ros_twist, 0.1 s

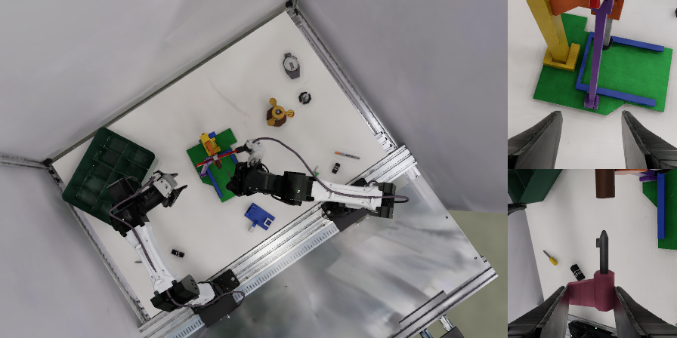R 274 14 277, 60 47 -64, -16 -72 -68, 34. L 380 149 253, 8 -89 -44, -99 -11 4, 42. Camera 205 -15 1425, 6 -4 -100, -56 -83 0

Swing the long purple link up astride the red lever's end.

right_twist: {linear: {x: -0.013, y: 0.126, z: 0.007}, angular: {x: 0.15, y: 0.03, z: 0.25}}
right_gripper: {position: 0.000}
left_twist: {linear: {x: 0.031, y: -0.069, z: -0.016}, angular: {x: -0.25, y: -0.07, z: -0.24}}
left_gripper: {position: 0.043}
